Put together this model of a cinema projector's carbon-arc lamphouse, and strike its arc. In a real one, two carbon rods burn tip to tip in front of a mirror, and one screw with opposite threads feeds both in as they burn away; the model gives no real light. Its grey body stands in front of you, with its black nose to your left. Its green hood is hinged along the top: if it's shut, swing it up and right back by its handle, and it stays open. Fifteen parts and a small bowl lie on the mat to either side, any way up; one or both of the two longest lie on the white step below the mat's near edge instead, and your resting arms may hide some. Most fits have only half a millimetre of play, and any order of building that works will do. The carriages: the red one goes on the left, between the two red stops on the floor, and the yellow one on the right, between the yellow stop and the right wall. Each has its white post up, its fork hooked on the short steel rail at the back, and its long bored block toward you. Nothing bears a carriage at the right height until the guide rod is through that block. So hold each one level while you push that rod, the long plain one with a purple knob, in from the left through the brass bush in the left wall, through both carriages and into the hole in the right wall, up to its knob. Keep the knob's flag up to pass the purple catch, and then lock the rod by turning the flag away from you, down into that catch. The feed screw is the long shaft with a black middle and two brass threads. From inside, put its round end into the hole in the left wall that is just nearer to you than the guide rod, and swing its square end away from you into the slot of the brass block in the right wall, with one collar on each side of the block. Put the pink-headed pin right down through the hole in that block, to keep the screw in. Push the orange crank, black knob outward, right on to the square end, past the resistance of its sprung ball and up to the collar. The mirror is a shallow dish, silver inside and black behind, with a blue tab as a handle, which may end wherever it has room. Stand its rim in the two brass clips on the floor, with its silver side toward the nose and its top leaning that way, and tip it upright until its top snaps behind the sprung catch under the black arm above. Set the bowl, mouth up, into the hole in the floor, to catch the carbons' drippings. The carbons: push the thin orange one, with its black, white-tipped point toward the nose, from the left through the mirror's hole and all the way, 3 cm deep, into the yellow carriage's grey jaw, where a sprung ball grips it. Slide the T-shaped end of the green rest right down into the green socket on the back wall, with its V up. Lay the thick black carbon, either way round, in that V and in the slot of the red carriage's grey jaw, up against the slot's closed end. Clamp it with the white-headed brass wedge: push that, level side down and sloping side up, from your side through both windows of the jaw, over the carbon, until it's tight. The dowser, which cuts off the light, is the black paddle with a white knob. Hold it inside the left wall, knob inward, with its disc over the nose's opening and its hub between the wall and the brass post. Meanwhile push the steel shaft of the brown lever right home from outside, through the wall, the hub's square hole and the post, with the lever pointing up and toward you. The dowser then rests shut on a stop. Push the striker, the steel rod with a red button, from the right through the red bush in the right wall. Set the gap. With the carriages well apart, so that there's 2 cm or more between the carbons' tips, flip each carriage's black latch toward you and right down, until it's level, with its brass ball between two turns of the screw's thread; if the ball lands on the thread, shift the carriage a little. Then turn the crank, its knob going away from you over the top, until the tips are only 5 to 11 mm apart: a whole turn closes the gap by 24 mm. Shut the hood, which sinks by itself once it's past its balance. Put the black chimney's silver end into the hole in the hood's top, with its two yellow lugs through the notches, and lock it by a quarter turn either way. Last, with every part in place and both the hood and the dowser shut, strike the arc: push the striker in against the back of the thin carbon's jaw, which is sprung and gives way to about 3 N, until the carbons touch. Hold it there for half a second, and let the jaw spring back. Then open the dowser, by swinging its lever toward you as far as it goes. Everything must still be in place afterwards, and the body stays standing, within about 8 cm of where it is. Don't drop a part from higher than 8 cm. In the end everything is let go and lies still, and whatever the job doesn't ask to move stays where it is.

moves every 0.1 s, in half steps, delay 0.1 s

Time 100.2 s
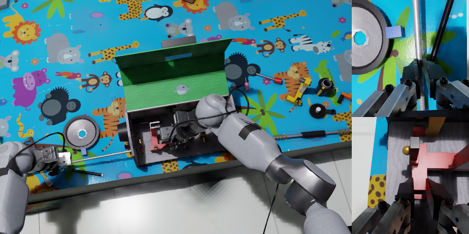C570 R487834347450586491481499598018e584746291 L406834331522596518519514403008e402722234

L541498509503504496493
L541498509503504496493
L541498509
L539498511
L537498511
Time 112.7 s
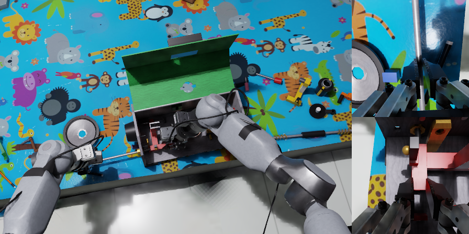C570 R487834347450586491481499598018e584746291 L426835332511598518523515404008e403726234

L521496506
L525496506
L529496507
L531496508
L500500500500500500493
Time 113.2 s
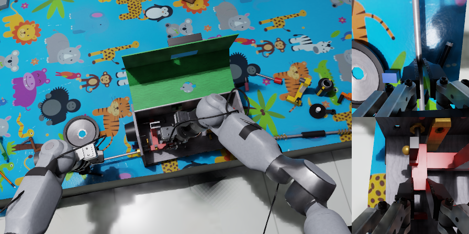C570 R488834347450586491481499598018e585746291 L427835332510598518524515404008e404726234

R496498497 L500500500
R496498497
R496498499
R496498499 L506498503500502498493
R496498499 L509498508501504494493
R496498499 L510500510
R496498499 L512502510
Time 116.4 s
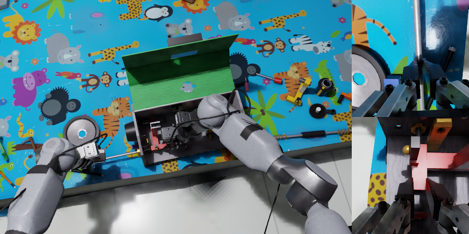C570 R488834347449586491480498598018e585746291 L428836333512598517522514404008e405727236

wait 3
L502496500
L504492501
L506490503
L508488503
L509490504502502498493
L513490506
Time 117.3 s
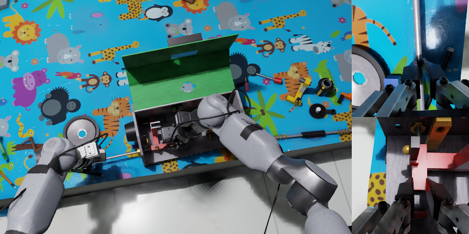C570 R488834347449586491480498598018e585746291 L429835333511598517523514404008e405726236

L517492507
L521492508
L525494508
L529494509
R496498499 L532494512
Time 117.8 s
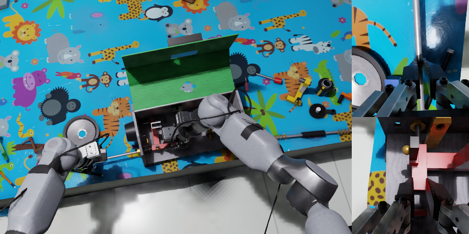C570 R489834348450586491480499598018e586746291 L429835333511598517523514404008e405726236

R494498499 L534494512
R494498497 L500500500500500500493
R492498497 L500500500
R492498497 L504500501
R492498497 L504500501
R492498497 L504500501
R492498497 L508498503502502498493
R492498497 L509500506503504494493
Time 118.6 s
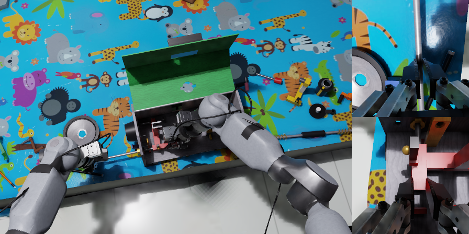C570 R489834348450586491480499598018e586746291 L430835334510598517523515404008e405727236

R492498497 L513504506
R492500497 L513506506
R492500497 L513506506
R494500497 L511504506
R496500499 L513500504
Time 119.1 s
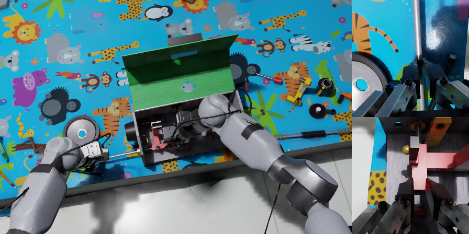C570 R489834348449586491480499598018e586746291 L431836335512598518522515404008e405727237

R496500499 L513496504
R496500499 L511496504
L509500504
L508504503
L508506503
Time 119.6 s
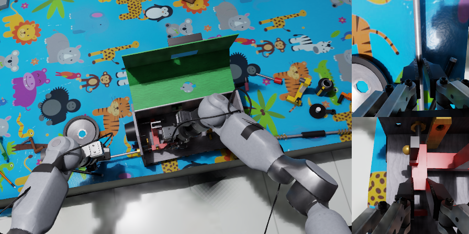C570 R489834347449586491480499598018e586746291 L433836335513598518522515404008e406728237

L506504503
L504502503
L504498501
L504496501
L500500500
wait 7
R506500501
R512500502
R515500505500498500490
R500500500
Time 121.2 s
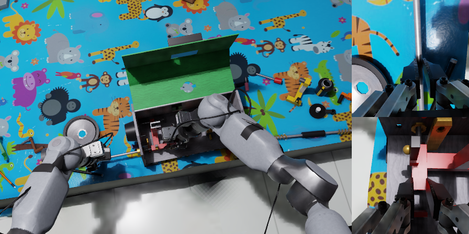C570 R489834348449586491479498598018e586746291 L433836335513598518522515404008e406728237

R500500500
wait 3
L502496500
L504494499
L506490499
L506488501
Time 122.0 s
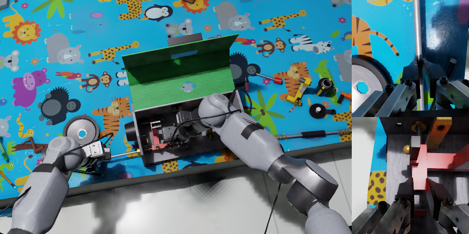C570 R489834348449586491479498598018e586746291 L433836335512598518522515404008e406728237

L511488504
L515488505500498500493
L519490507
L523490510
L522492512
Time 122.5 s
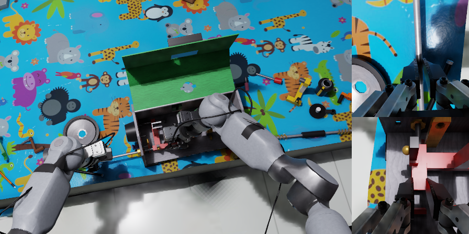C570 R490834348450586490479499598018e586746291 L434835334511598517523514404008e406728237

R496498499 L526492513
R494498499 L530492513
R492498499 L530492511
R492498497 L532490512
R492498497 L534490512
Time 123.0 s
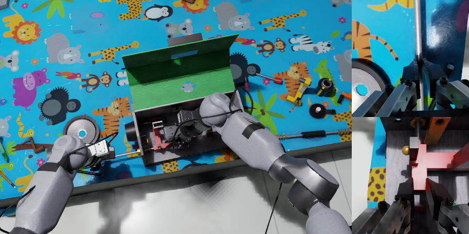C570 R490834348450586491479499598018e586746291 L435835335511598517524514404008e406728238

R492498497 L534492512
R491498496 L537492511
R491498496 L533490510
R492498497 L500500500500500500493
R492498497
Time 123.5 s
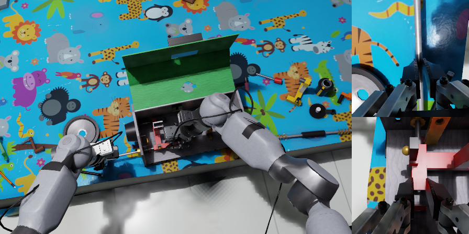C570 R490834348450586491479499598018e586746291 L438835336511598517524514404008e407729239

R492498497
R492498497
R492498497
R494498497502500502514
R494498497502500502514
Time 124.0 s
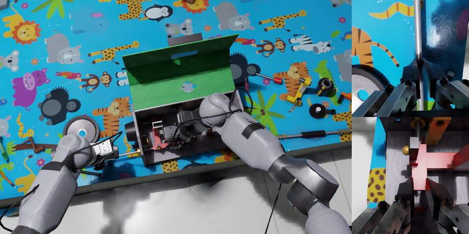C570 R489834348449586491479498598019e586746291 L438835336511598517524514404008e407729239

R500500498500498500511
R521518498
R525520498499502494500
R523520496499502494500
R521520496
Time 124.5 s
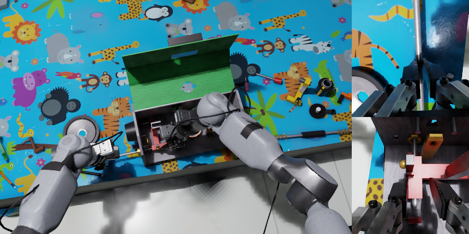C570 R486831348447584492479496598030e585746291 L439835336512598517523514404008e407729239

R525522496497500495500
R525522496497500495500
R525520496497502493500
R521518498499502494500
R521518498
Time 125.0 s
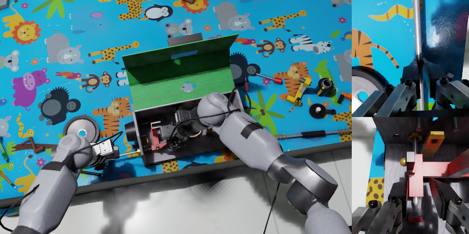C570 R486832348447584491479497598030e585746291 L439835336511598517523514404008e407729239

R523518496
R523520496
R523520496
R523522496
R523522496
R525522496497500493500
R525522496497500493500
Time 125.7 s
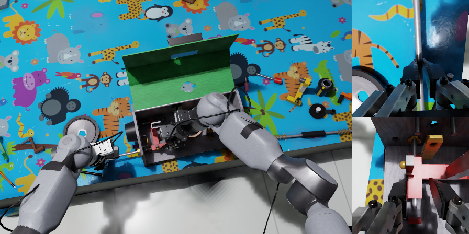C570 R486831348447584491479496598030e585746291 L439835336511598517523514404008e407729239

R523520498
R523520498
R523520496
R523520496
R523520496
R523520496
R523518496
R523518496
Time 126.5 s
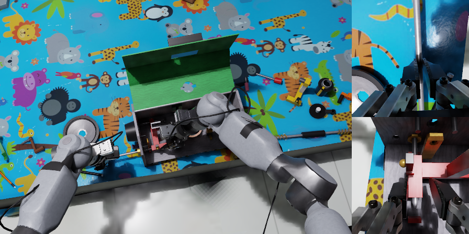C570 R486832348448585491478497598030e585746291 L439835336511598517523514404008e407729239

R517514497
R517514497
R517514497
R513512498
R507508497
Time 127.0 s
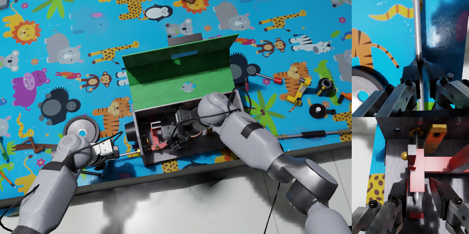C570 R488833348449585491478498598030e586746291 L439835336511598517523514404008e407729239

R502504498 L504498501
L506496503
L508494503502502498493
L509492506
L515492507
